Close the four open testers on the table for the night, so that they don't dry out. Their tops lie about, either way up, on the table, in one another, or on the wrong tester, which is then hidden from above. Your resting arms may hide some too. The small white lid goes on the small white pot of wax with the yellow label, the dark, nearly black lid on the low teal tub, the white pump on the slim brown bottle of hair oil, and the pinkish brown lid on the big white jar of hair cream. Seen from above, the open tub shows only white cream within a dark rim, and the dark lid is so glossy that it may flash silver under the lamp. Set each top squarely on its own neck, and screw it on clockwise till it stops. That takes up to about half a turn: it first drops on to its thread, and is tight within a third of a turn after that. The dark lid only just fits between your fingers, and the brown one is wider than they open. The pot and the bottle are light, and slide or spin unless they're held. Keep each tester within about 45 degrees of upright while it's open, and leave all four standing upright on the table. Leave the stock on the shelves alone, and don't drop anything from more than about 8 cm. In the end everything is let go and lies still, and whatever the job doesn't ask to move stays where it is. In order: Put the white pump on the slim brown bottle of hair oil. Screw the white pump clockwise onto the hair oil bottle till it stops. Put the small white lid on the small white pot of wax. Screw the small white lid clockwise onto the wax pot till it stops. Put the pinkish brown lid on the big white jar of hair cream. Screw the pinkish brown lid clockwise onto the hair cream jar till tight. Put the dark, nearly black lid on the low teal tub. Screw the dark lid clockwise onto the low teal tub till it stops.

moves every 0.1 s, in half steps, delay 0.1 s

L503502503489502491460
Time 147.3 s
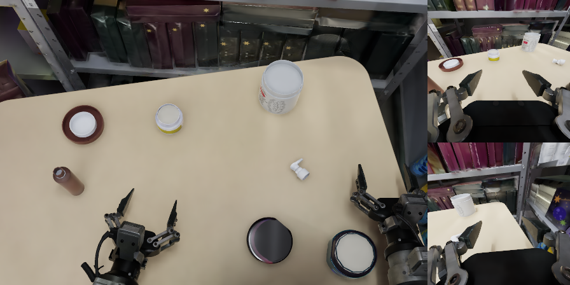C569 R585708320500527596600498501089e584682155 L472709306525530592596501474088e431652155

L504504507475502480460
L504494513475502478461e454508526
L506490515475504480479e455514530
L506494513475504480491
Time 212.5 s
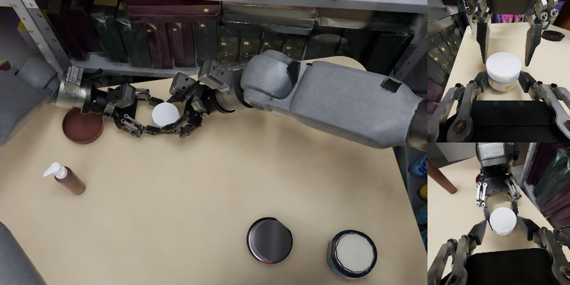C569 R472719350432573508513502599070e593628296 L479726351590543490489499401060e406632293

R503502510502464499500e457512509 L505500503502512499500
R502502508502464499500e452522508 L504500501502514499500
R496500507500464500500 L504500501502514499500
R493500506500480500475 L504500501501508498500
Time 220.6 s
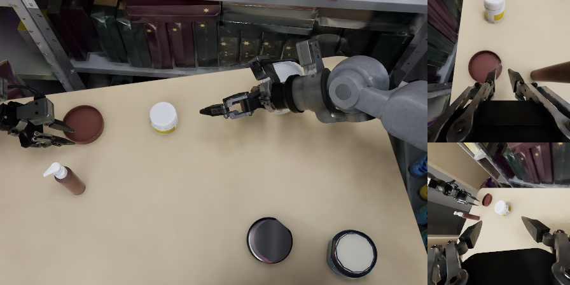C569 R497700346418556513551562560087e624627279 L425720338552585509517500401028e379614251

R495500497
R493498498
R491498498
R493498498
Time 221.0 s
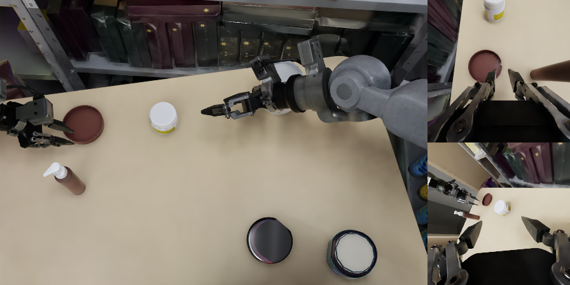C569 R498701346418556513551562560087e624625280 L425720338552585509517500401028e379614251

hold
hold
hold
R512486492491492511500 L511518501
R526472484484484524500 L521536500
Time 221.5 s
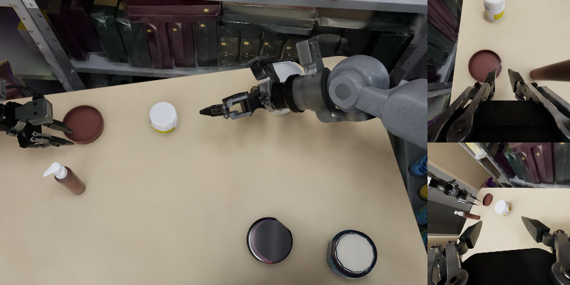C569 R497699345416554510548564560087e624625280 L425720338552585509517500401028e379614251

R544476493482484524500 L524538497
R551480495480486525500e495492506 L520532496
R547482496482488522500e489488512 L515524500
R539490497486488515500 L512518498
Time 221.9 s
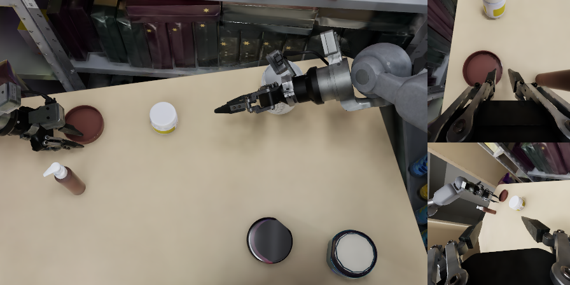C569 R504691341406534491524580555087e623626281 L429727338552585509517500401028e381613255

R528490496489490512500 L508514500
R516498499493496506500 L506508500
R511502497495496506500e485484513 L502506499
R512496492494494508500e480480516
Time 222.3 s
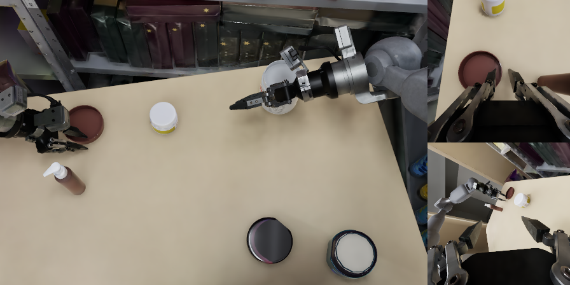C569 R507688340405527484515584552087e621626282 L430728338552585509517500401028e381613257

R515500495493494504500
R514498498493496506500
R511498497495496506500
R513500494493494506500e483494513
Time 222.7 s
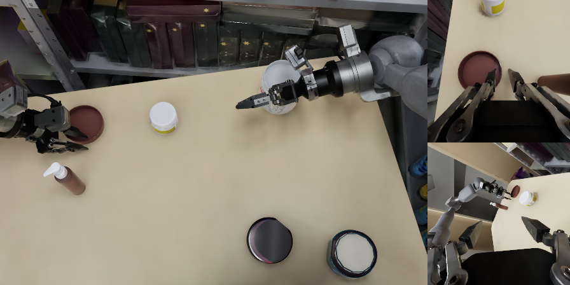C569 R509686339404520479508587549087e618624284 L430728338552585509517500401028e381613257

R510500497495496506500e479488515
R506508500
R504504501
hold
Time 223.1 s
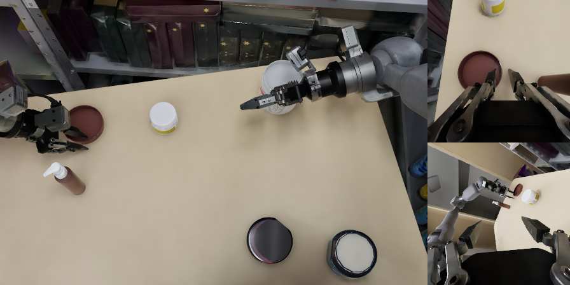C569 R511686338404517477504588547087e616623286 L430729338552585509517500401028e381613257

hold
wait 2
L500500500501500502473
L500500500501500502473
L502498499500500500483
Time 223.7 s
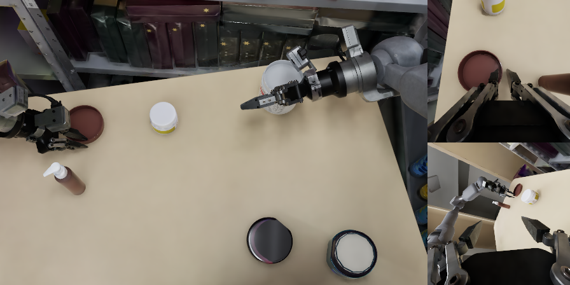C569 R511686338404517477504588547087e616623286 L430729338551585509517500401010e381613257

hold
hold
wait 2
L502470499
L502440501501500496500
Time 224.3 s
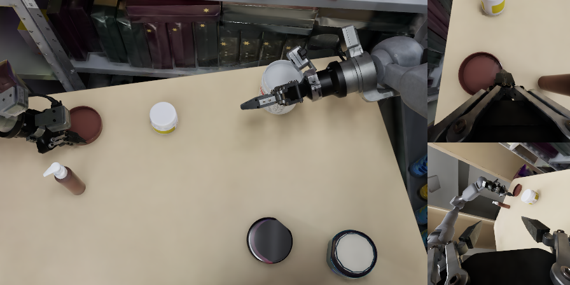C569 R511686338404517477504588547087e616623286 L430727337551586508517499401001e381613256

L507448510
L530462516505496490500
Re490484507 L554464513506494484500
Re488482508 L559460516507494481500
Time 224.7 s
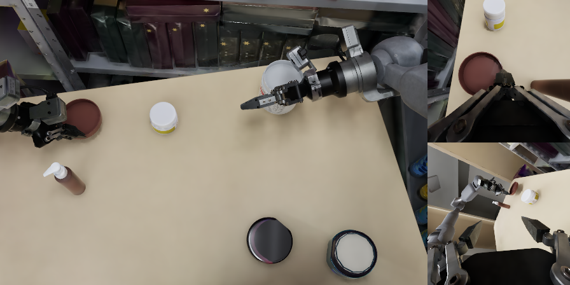C569 R511686338404516477504588547087e616623286 L434719339556582511519500402001e380614252

R501506498 L560462518508494479500
L564464518508492479500
L565468516506492479500
L544480508504496486500
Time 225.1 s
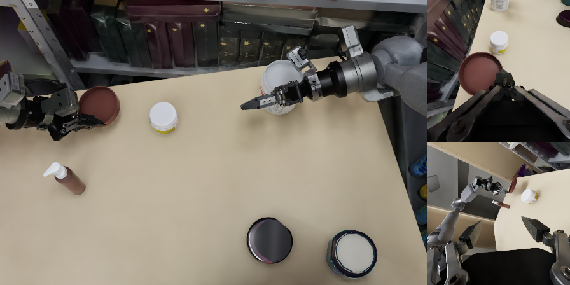C569 R511686338404517477504588547087e615621287 L448710344568571520526502403001e379614250

L542480508506498486500
Re490486507 L556470514506494479500
Re490484507 L567468514506494477500
L544480508504498486500
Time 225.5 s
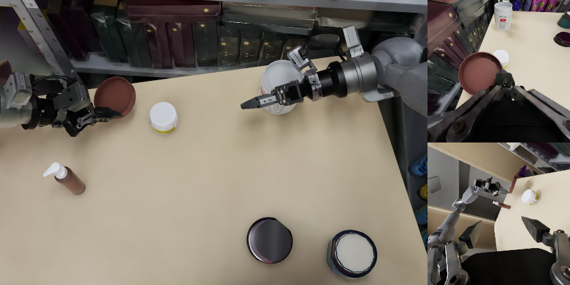C569 R511686338404517477504588547087e614620287 L456705346575562525529503404001e379615250

L544480508505496488500
L556470514507492481500
L570466510508494477500
L545482505504498486500
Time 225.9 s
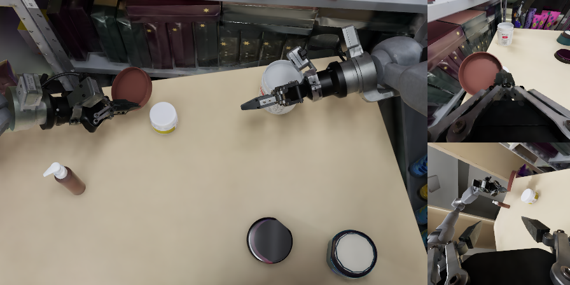C569 R511686338404517477504588547087e613619288 L468699349581549532535503406001e380615252

L546480507502498487500
L557468516507494481500
L569466513508494479500
Re491490505 L545482503502498487500
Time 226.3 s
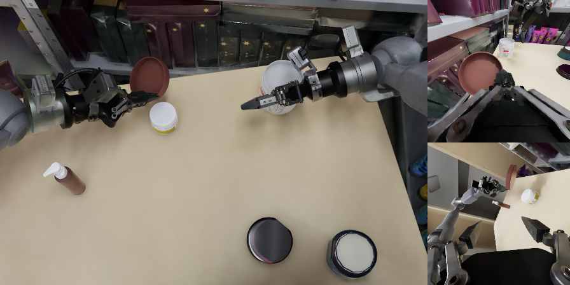C569 R511686338404517477504588547087e613619288 L478693352585537537539502408001e381615256

Re491490505 L545482505502498487500
L556470514507494481500
L567468509506494479500
L547480505504496486500
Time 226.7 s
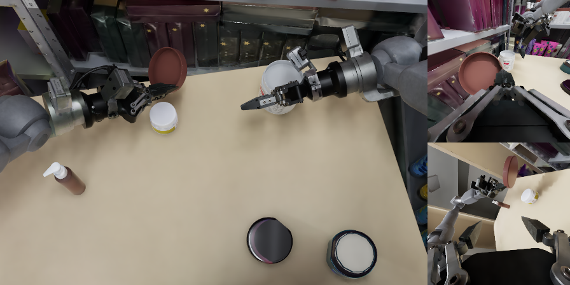C569 R511686338404517477504588547087e612618288 L487688354587528541542501409001e382615260

L521494500539510511500
L504500499575520534500
L502500499583522540500
L502496501582522538500
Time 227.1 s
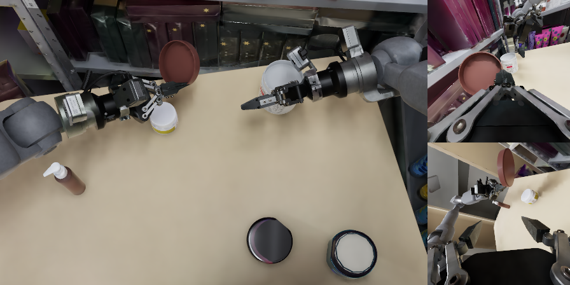C569 R511686338404517477504588547087e612618288 L491688354588524542531539413001e383615262

L502492501584522537500
L501494502584520537500
L501496502586520537500
L502494501586522537500
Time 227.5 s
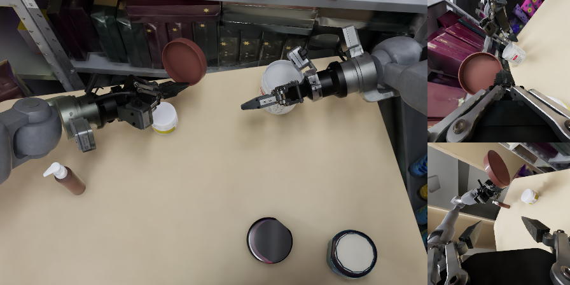C569 R511686338404517477504588547087e612618289 L491687354587524543499589454001e383616261

L502496501585522539500
L499496502585520539500
L501496502584520537500
L502496499582522538500
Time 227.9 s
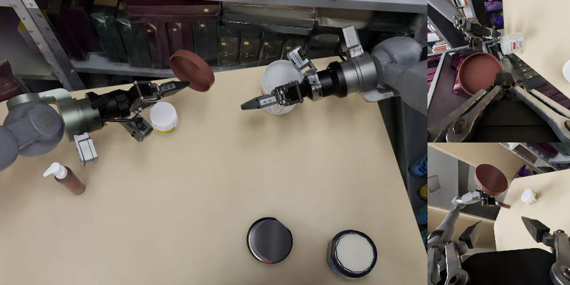C569 R511686338404517477504588547087e612618289 L491687354587523543467593519001e382617261

L504498499583522540500
Re493492504 L502496501585522539500
R480504496e489494505 L502498499577520535500
R464510490 L502500499563516529500
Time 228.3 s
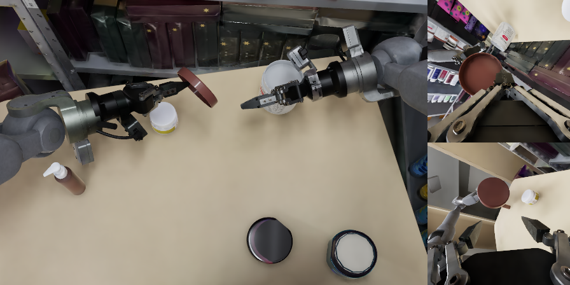C569 R511686338404517477504588547087e612617289 L491687354588522543452550573001e383617261

R459506487 L500502500551514524500
R475502493 L502500501527508513500
R482502495 L501500504505502503500
R480502497
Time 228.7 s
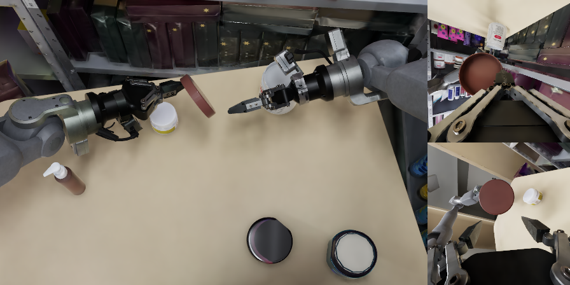C569 R505687337404517477505588547088e609617290 L491687354588521542454520586001e383617262

R477502494
R480502496
R482502497
R484502496
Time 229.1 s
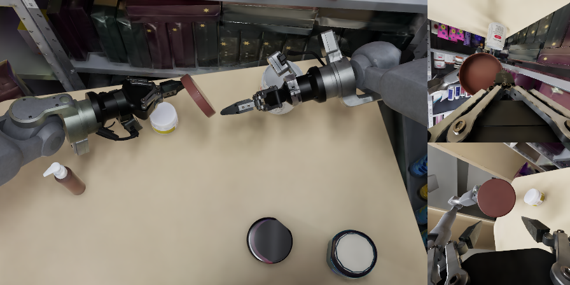C569 R501688336404517477505588547088e608618291 L491687354588521542454520587001e383617262

R484502496
R486502496
R491502497
R496500499
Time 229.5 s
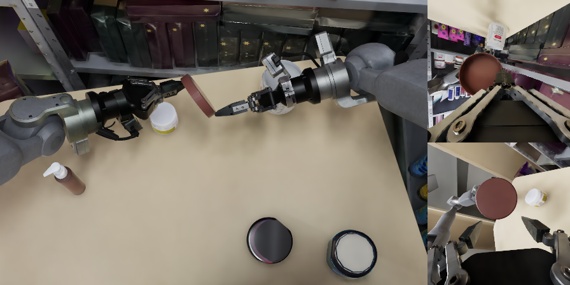C569 R499688335404517477505588547088e608618291 L491687354588521542454520587001e383617262

hold
hold
R486490510
R472482519502500499500
R474484518
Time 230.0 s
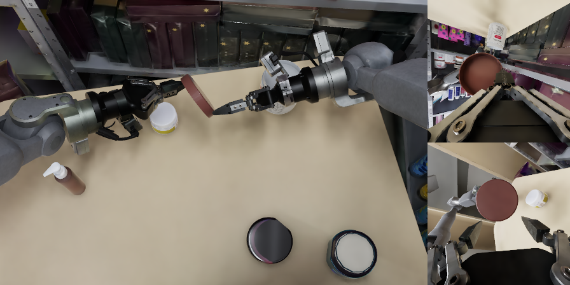C569 R497687336404517477505588547088e607618292 L491687354588522542454520587001e383617262

R486486515
R493492512
R491492511
R489492512
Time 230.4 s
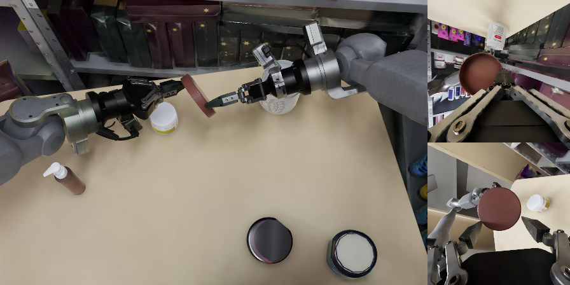C569 R494685339404518477505588548088e604617293 L491687354588522542454520587001e383617262

R492492509
R495496506501500502482
R499496502501502502482
R499496502501502502484 L501500496
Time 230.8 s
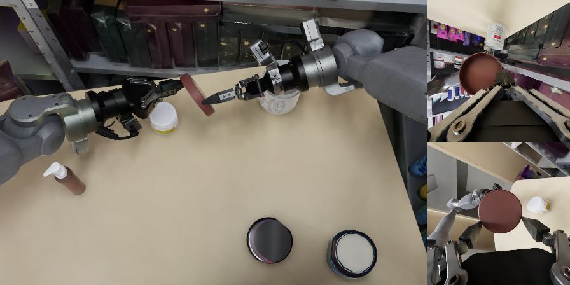C569 R493685340404518477505588548087e603618293 L491687355588522542454520586001e383617262

R499496502500500500484 L503500495
R499494502500500500484 L503498497
R499496504
R499496502
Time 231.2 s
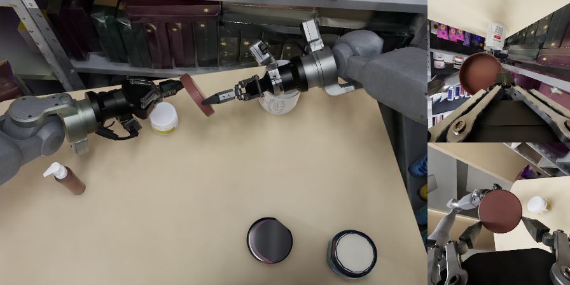C569 R493685340404518477505588548087e603617293 L491687355588522542454520586001e383617262

R499496502
R499496502
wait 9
L501500498500500500530
L501500498500500500530
L502500499500500500524
R503506497 L493502506501498502508
R503508497 L493502506
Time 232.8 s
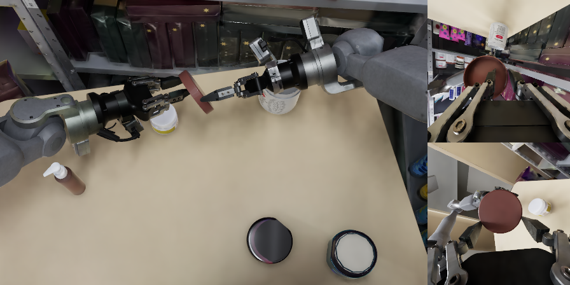C569 R493683341404517477504588548087e603617293 L492687353589521541455520587029e383617262

R501506498 L493500506
R501506498 L495500506
R501504498 L497500503
R519498507 L472494490
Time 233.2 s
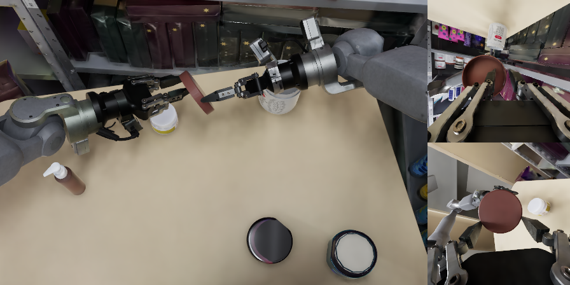C569 R493684341404518477505588548087e603617293 L491687354588522542454519587030e382617260

R537492518502498499490 L446488474
R531494520 L457490482
R535504519512494492490 L488494493463490482500
R545510512521486485490 L505496496426482463500
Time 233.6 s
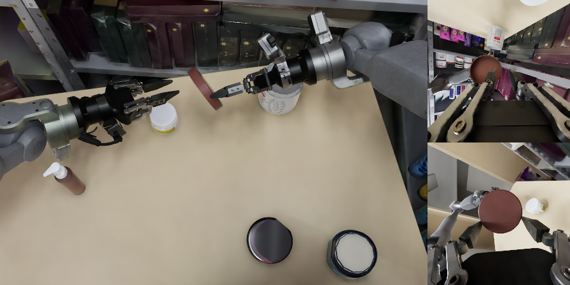C569 R499684342406521474505586551087e602616294 L484686352588522543452532582030e380617254

R549510519526484484490 L505498494417480458500
R546510515528484483490 L503498495417480460500
R546514513528484481490e500486500 L503498497417480460500
R546512513526482482490e501488498 L504496499417480460500
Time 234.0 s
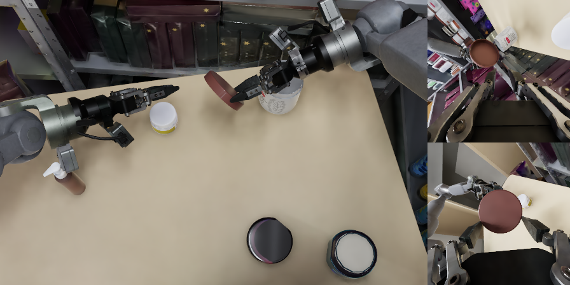C569 R508688344412536468508575565087e600613294 L484686351587522543459581542030e380617254

R545504518527484486490 L504496499417480460500
R547508517529484485490 L504496499417480460500
R545510512526482484490 L503498497417480460500
R547512511526482482490 L503500497417480460500
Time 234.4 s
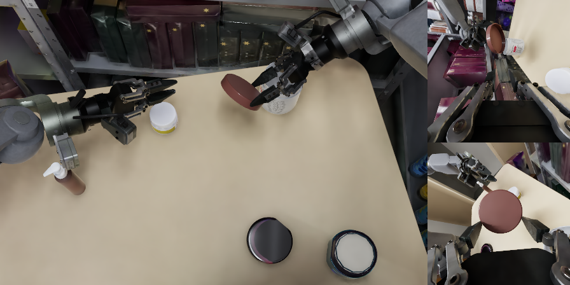C569 R519692346423555466506559581087e600609294 L484685352587523543491595470030e380617254

R547512511526482484490e510480493 L503502495417480460500
R545512512526482484490e516482491 L505500496417482460500
R544506514527484486490 L505500496415482461500
R548506515527484486490 L503500497413480459500
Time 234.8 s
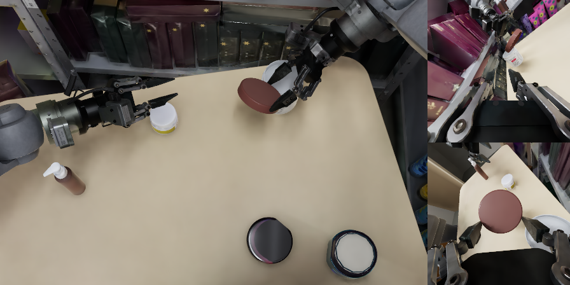C569 R527695348435568467501544590087e601605293 L484685351587523543520564426030e380616254

R552508512526484484490 L501502498410478458500
R553512511526484482490 L503504495410478458500
R544508508523486485490 L528518504449494478540
R538506508519488488490e521482485 L552534512489508497540
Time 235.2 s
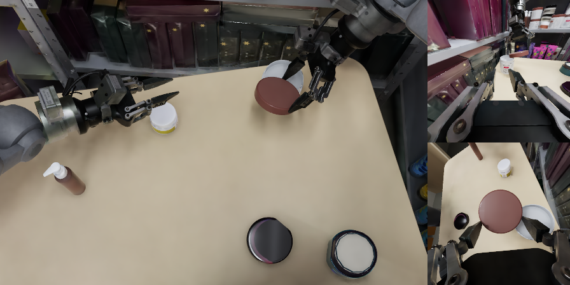C569 R538698350449582475492525597087e603598291 L486685352588523542543501410039e382615258

R537506506518488490490e523486485 L561546517497512505540
R516498506510494497490 L533530511497506503531
R518500505509494495490 L533526513499506502519
R529508506516490491490 L545534518501508502510
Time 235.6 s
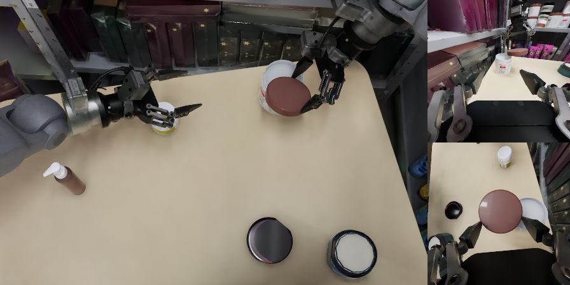C569 R543700351456587479487516598087e605594289 L494692355590525536537500407086e388614271

R535506506518490490490 L562540519499512504500
R524500503509494495490 L533526513499506502500
R524502503510494493490 L533524513501506502500e521526529
R531508505516490489490 L547536517499508502500e531534541
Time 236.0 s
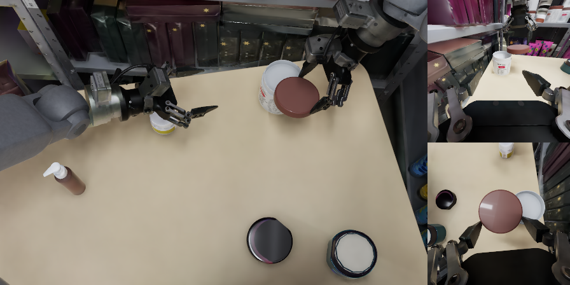C569 R547702352462591485482509598087e606591287 L503698358591527531532501405088e394616281

R533506505518490490490 L564540518499510502500
R522502504509494495490e519494488 L538524514501506502500
R510498499e513504494 L533526513499506502500
R501496502 L547534519499508502500
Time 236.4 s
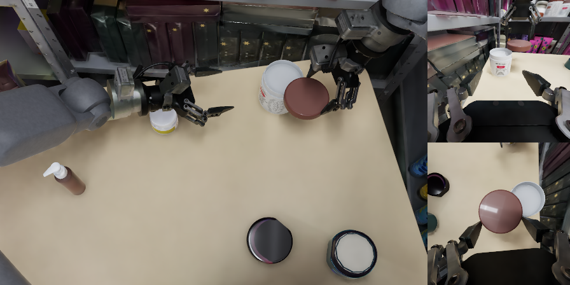C569 R552703353468594490475502597087e608589285 L512704360592529526527500404088e400621289

L560536518499510502500
L535524513501506502500
L525520513501504502500
L528520510501506502500
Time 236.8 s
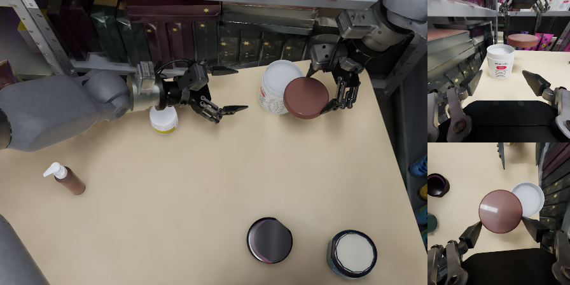C569 R552703353468594490476502597087e608589285 L520710363593530521522500402088e408625296

L532518509
L524516510498504501500
L519514507
L514510506
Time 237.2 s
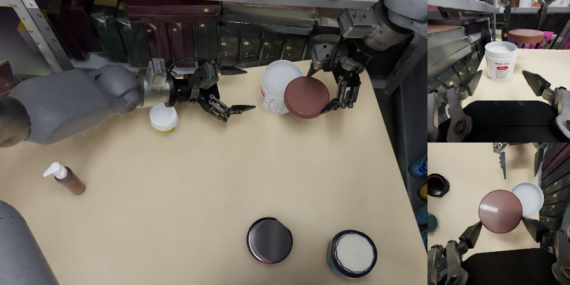C569 R552703353468594490476502597087e608589285 L525713365593531517518500402088e414627300

L514510504500502500500
L516508504
L516508504500502500500
L515508502
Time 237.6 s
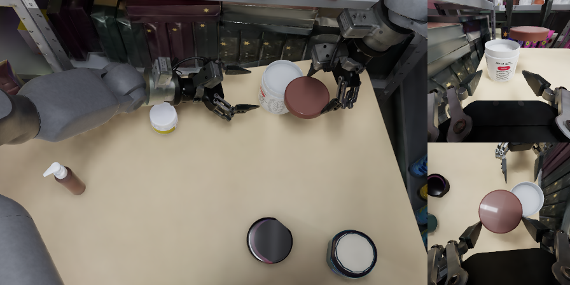C569 R552703353468594490476502597087e608589285 L528715366594532516517500401088e416629301

L511504501
L506500500
hold
hold
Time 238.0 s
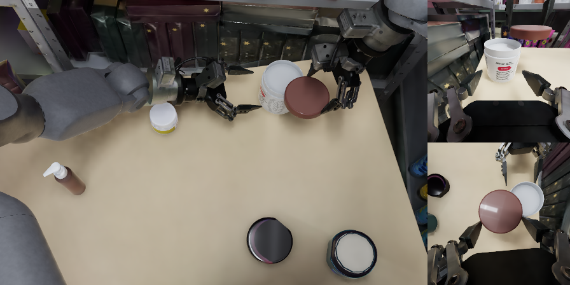C569 R552703353468594490476502597087e608589285 L529716366594531516517500401088e418630302

hold
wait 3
L515504502
L526508505
L530508502
